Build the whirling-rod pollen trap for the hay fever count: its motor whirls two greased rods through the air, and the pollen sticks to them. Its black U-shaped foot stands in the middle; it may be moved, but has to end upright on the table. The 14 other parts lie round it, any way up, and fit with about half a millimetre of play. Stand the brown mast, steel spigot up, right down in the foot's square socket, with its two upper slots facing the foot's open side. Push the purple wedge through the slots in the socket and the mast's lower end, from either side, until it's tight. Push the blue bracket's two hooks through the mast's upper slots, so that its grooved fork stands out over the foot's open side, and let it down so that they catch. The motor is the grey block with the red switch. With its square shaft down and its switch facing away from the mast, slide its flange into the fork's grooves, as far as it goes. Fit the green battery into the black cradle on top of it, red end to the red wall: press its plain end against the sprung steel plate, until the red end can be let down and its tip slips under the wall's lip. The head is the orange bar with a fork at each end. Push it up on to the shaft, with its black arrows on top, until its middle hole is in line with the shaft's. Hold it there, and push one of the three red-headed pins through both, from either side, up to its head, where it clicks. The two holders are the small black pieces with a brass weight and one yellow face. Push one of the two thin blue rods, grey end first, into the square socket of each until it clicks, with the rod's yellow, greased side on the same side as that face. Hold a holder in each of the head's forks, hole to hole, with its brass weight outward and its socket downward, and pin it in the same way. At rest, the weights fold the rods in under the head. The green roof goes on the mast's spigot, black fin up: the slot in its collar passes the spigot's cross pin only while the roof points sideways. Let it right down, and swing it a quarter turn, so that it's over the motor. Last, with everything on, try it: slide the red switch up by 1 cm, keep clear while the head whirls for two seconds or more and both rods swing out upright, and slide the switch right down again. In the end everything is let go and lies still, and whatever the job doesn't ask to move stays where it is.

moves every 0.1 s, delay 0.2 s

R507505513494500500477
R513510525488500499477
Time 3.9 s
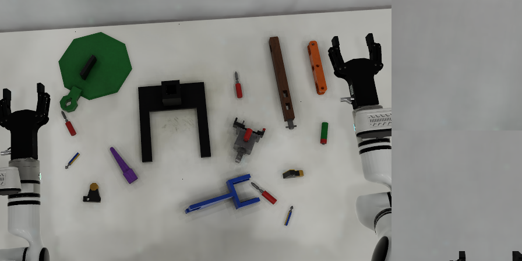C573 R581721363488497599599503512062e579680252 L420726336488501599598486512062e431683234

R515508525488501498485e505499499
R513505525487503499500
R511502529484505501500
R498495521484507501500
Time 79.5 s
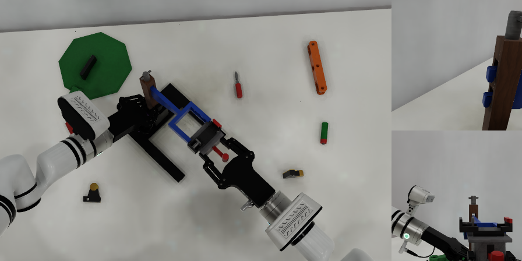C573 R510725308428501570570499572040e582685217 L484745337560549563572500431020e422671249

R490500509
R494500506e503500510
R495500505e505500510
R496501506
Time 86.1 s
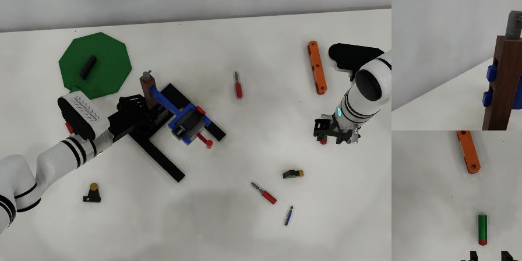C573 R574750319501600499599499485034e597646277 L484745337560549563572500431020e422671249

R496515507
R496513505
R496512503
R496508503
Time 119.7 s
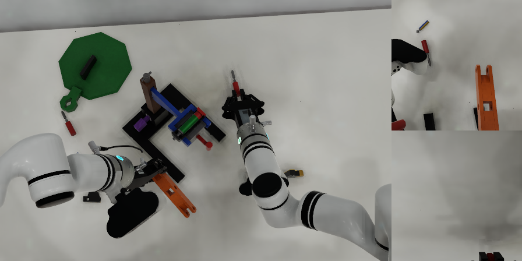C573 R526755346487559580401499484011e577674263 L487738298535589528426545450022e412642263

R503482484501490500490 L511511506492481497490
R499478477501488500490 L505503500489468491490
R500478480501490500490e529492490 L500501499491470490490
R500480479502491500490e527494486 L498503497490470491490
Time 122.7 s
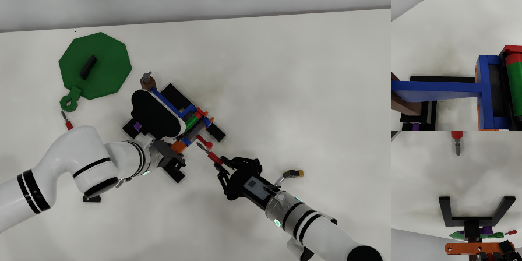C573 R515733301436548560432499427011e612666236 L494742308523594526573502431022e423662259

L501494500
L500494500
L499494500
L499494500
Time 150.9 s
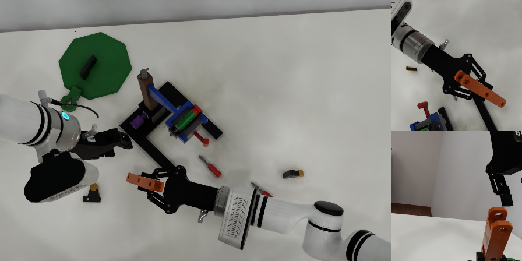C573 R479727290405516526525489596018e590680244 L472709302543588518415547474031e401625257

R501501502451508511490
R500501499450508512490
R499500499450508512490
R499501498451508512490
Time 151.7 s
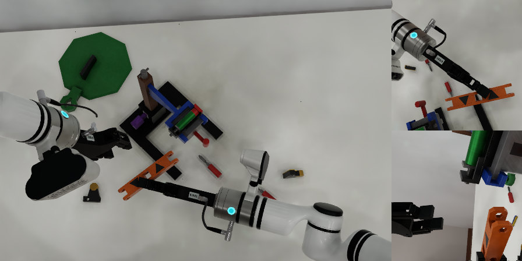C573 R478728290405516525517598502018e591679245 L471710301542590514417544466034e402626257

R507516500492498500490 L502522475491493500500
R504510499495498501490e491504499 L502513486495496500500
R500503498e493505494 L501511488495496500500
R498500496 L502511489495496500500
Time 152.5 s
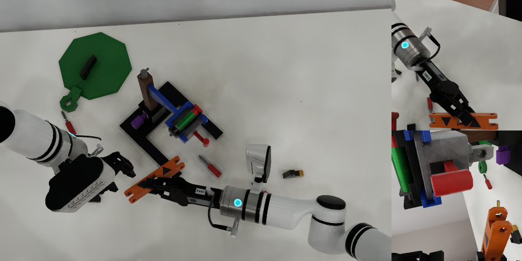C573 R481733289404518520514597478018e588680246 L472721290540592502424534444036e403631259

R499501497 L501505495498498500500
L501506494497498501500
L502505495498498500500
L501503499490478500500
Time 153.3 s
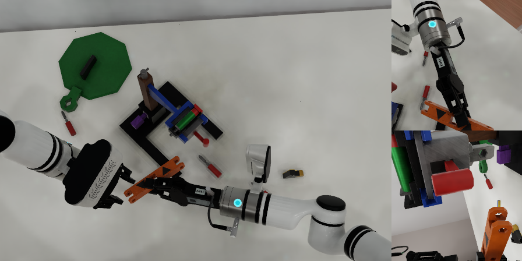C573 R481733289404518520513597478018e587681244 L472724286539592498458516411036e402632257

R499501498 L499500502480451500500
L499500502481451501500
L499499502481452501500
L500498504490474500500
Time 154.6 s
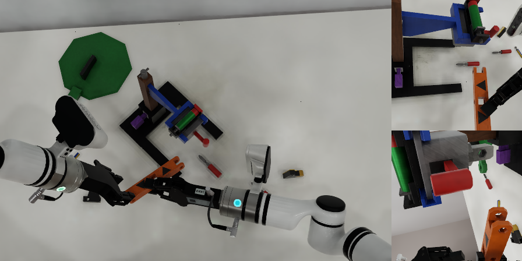C573 R481733289404518520513597477018e586682243 L473726286539592499558475423036e399627255

L505511500
L505510500
L503506500
L503505499
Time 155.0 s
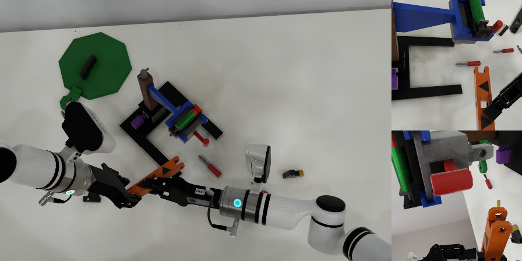C573 R481733289404518520513597477018e586682243 L475731286540592500558475423036e401631256

L502506500
L503507499
L503508500
L503506500e501511499
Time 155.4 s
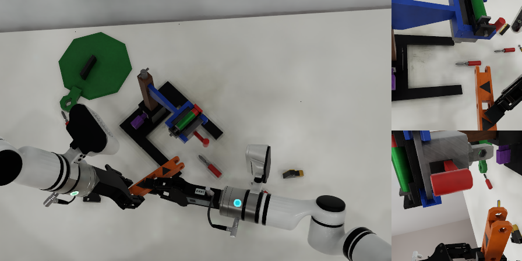C573 R481733289404518520513597477018e586682243 L476733286540592500558475423036e402633257

L502503500499500499464e500508498
L500502498499500499464
L499502498499500500477
L499501498500500500479
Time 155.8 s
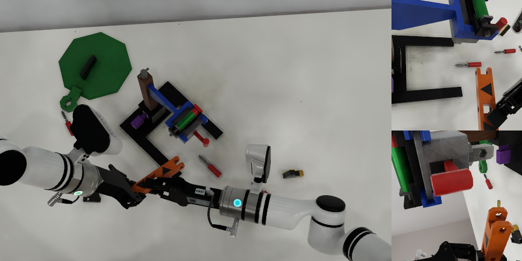C573 R481733289404518520513596477018e586682243 L477735287541591499558474423023e402635257

L498501499500500501479
L498501499500500501479
hold
hold
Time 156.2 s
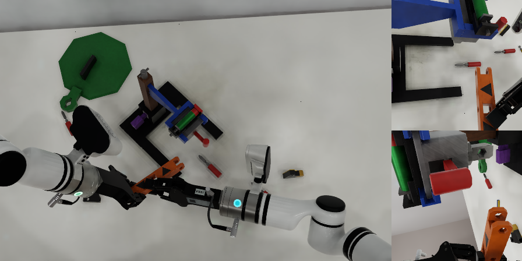C573 R481733289404518520513596477018e586682243 L477735286541591499558474423022e402635257

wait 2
R500500500500500500514
R500500500500500500509
R511498499500500500507
R521497496 L503498502
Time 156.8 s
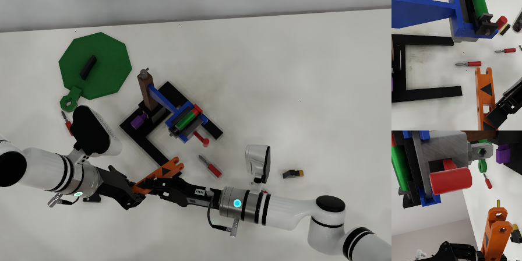C573 R481733289404518520513596477023e587681242 L476735286540592499558474423022e402635257

R526497495 L502498501
R526497494 L502499500
R521500495507500495500 L493499499
R515504496513501490500 L485499498
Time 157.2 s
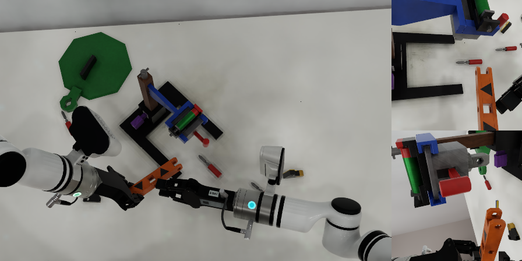C573 R488731288404518520513597478027e592680240 L476736286540592499558474423022e402635256

R515506496515501488500 L475500497
R518508497515501487500 L471501497
R519510500514501487500 L481501498
R518509500514500487500 L493501498
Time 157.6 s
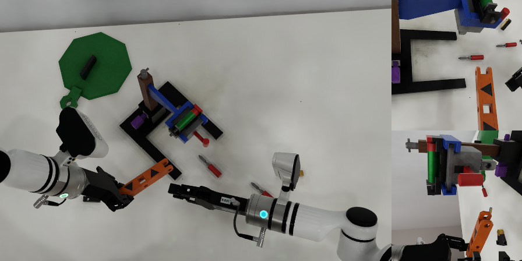C573 R494732287407526525525597495027e599677234 L470735285540592499557475422022e399635253

R517510501514499487500
R517509502514499487500
R517510503514498486500
R516510503514498486500
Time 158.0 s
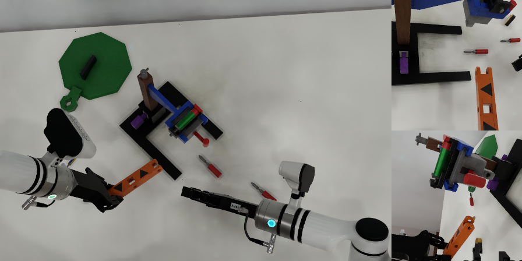C573 R501735287412537531542589514027e605674230 L466736285540592499558474423022e397635251

R516510504514498486500
R516510503513497486500
R516510504513496486500
R516509505513496485500
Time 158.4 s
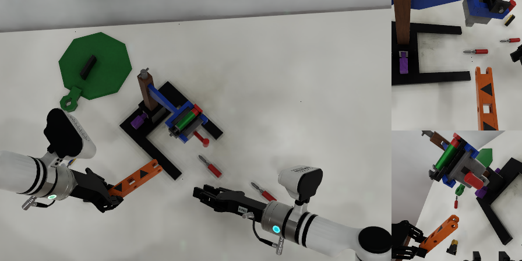C573 R507739288420547537558575532027e608671229 L466735285540592499558474423022e397635251

R515509505512496485500
R515509507513495485500
R516510508513495485500
R515509506512495485500
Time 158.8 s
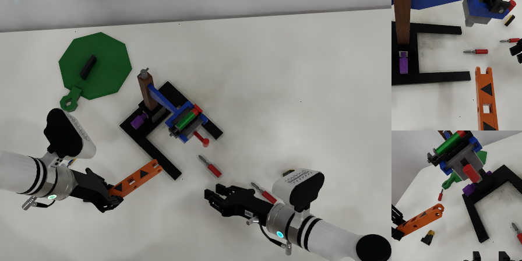C573 R513743289428556541570555546027e612667233 L466735285540592499558474423022e397635251

R514509506511494485500
R513508507511494485500
R508504507507497491500
R506503505505497493500e498501502
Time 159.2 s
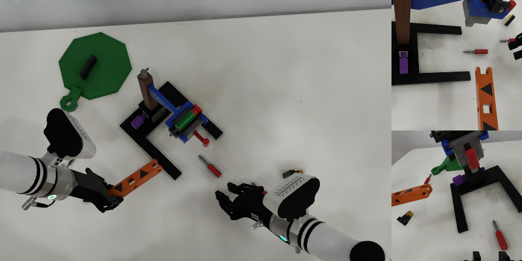C573 R519748290438564545575531559027e613664242 L466735285540592499558474423022e397635251

R507506503506496491500e498503499
R507507500505498492500
R503504499503498495500
R502503501503497495500
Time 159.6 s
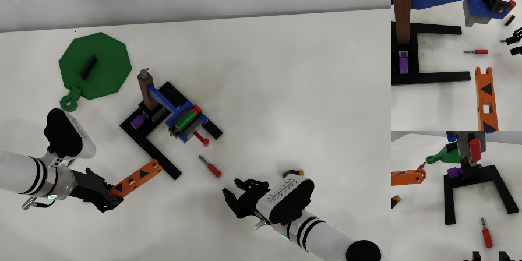C573 R523751292445568548575516565027e612663245 L466735285540592499558474423022e397635251

R504504502504496493500e498504498
R505504501504497492500e498506494
R504505499503498493500
R502504499502498496500
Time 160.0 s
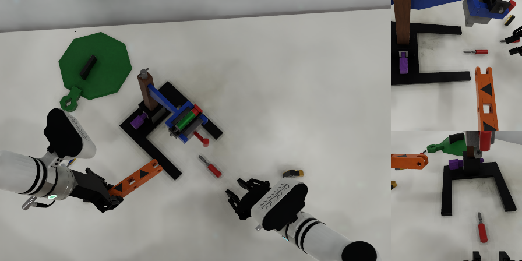C573 R525752292449571549572504569027e611664246 L466735285540592499558474423022e397635251

Re499503495
Re500503493
hold
hold
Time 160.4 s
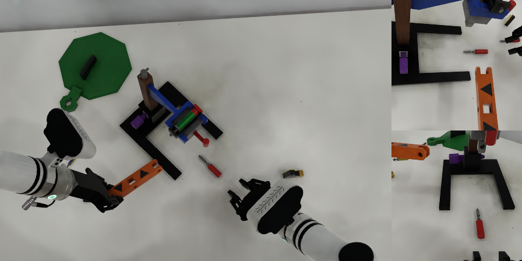C573 R525753292452572549571499571027e611665245 L466735285540592499558474423022e397635251

hold
hold
R491503508
R484506515501500499500
R483504515
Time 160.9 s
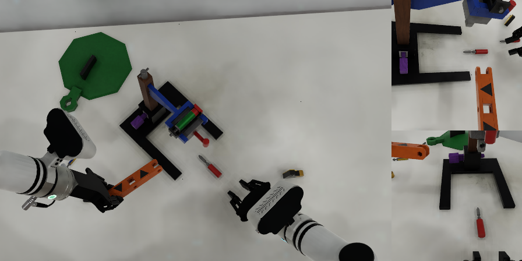C573 R525754292452572549571500570027e610666245 L466735285540592499558474423022e397635251

R486505511e488511499
R490506510e491511494
R491508504499500501500
R493505502
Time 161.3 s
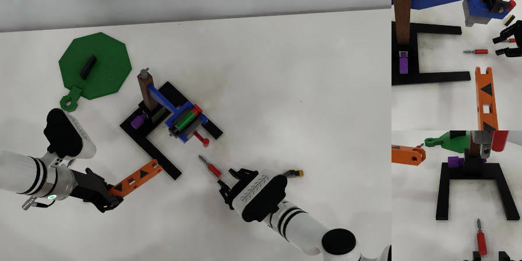C573 R520756299452572550571497571027e605669248 L466735285540592499558474423022e397635251

R495504504
R496504504
R496504504
R495504504e494506495
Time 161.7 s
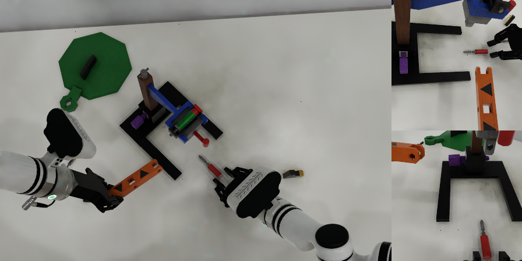C573 R518759300452572550571498571027e603671248 L466735285540592499558474423022e397635251

R495504504e494506495
R497504499499501500489
R499502499500501500489
R500501499500500500477
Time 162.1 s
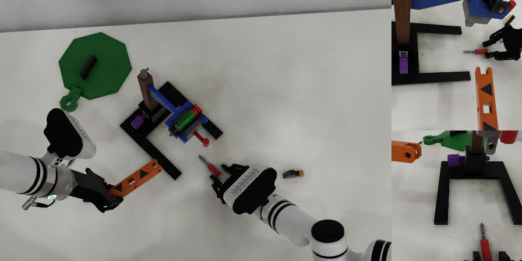C573 R516760302452572550570498571025e601673247 L466735285540592499558474423022e397635251

R500501499500500500483
R500500500500500500490
R500500500500500500490
R501500500500500500490
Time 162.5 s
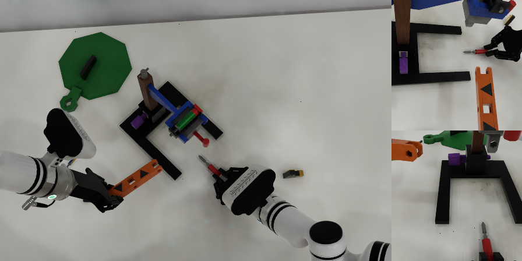C573 R516761301452572550571498571011e600673247 L466735285540592499558474423022e398635252

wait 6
L511507507503498502490
L521514514507496505490
R500491500 L531512520508498504490
R500482500 L533508524508499503490
R499478501 L531509523507499503490e523517518
R500479499501500501490 L530506523507500504490e523521514
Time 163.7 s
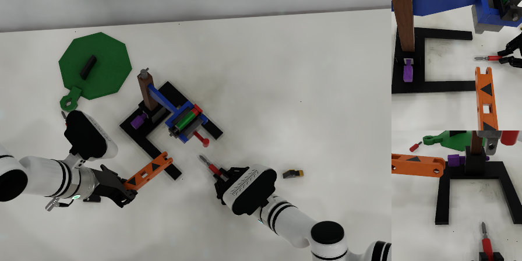C573 R516758301452572550571498570011e601672247 L474741290534594508565483426022e403635258

R500481497502500502490 L528505523506498504490
R500483496 L527504523505499504490
R500478500503500503490 L526498526506499503490
R498475503503499504490 L521495523506498504490
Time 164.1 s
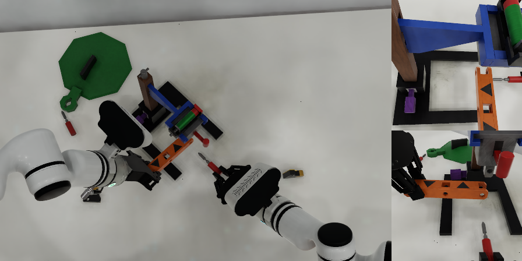C573 R516750300451571551571498571011e605669248 L484743300529594518569493428022e413641264

R499478503503499504490 L517494520505499503490e519508508
R499483503502500503490 L513496514503500502490e514508505
R498486502 L506500506
R497487503501500501490 L502501501
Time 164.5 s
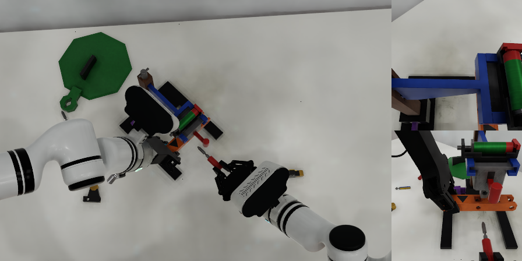C573 R515741301447566554570498571011e608667247 L492741309524594525571500430022e421643269

R497488503
R498491503501500501490
R498491503
R498492502501500501490
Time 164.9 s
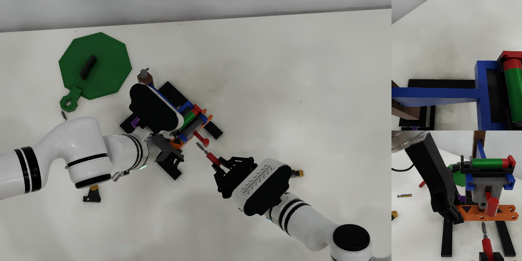C573 R515737302446565554570499571011e609665248 L493741310524594526572501430022e423644269

R498492502
R498492502
R499494502
R499497501
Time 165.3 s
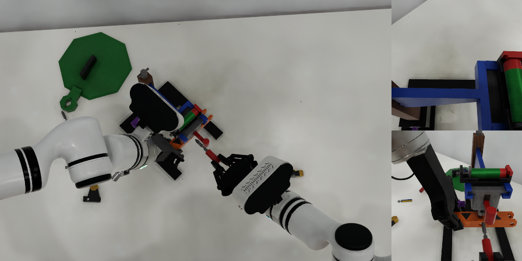C573 R514734303446564555570499571011e610665248 L493741310524594526572501430022e423644269

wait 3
L500498500
L500496500
L500494500
L500494500
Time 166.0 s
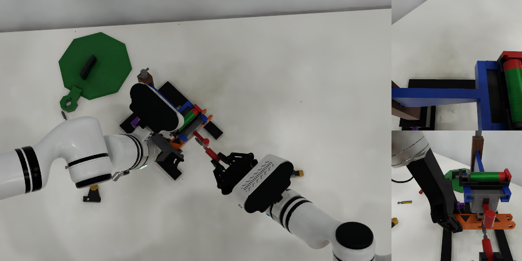C573 R514733303446564555570499571011e610664249 L493741310523594526571501430022e423644269

L500494500
L500494500
L500493500
L500493500
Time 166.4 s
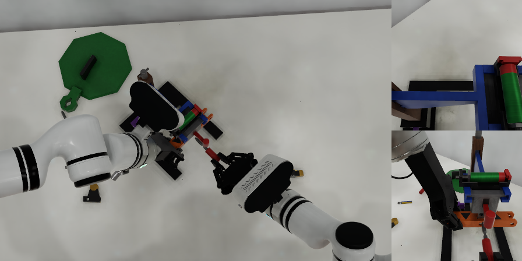C573 R514733303446564555570499571011e610664249 L493738310523594526571501430022e422642269

L500492500
L500492500
L500492500
L500493500
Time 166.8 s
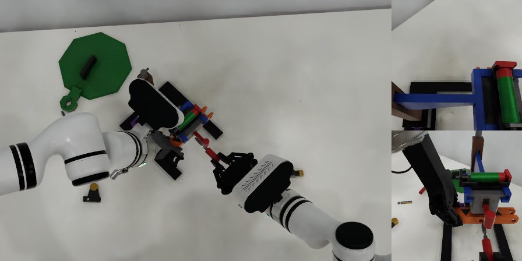C573 R514733303446564555570499571011e610664249 L493736310523594526571501430022e422641270

L500496500
L500498500
hold
hold
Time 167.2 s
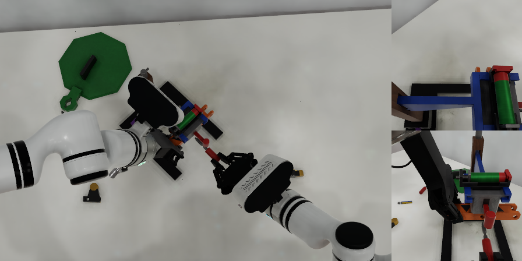C573 R514733303446564555570499571011e610664249 L493734310523594526571502430022e422639270

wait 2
R498500502
R497499503
R497499504
R497500504
R497500505
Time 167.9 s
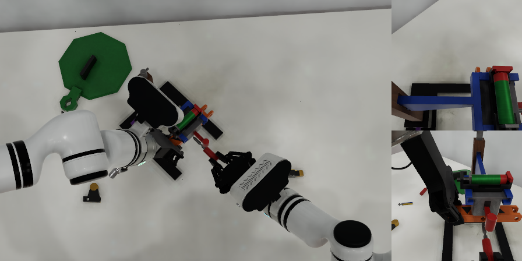C573 R513733303446563555570499571011e609664250 L493734310523594526571501430022e421639270

R496500505
R497500505
R496501504e496496511
R496501505e496496512
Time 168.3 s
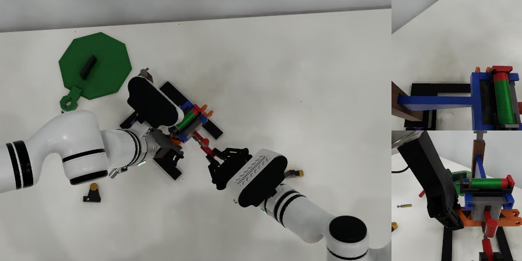C573 R512732305446564555570499571011e608664252 L493734310523594526571501430022e421639270

R496499506
R496500505
R495500505
R494500506
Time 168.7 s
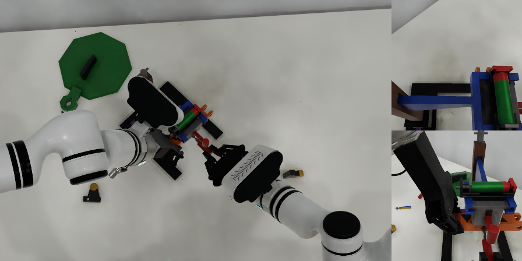C573 R510732306446564555570499571011e606663255 L493734310523594526571501430022e421639270

R495500506
R495500506
R495500506
R494500506e494495511
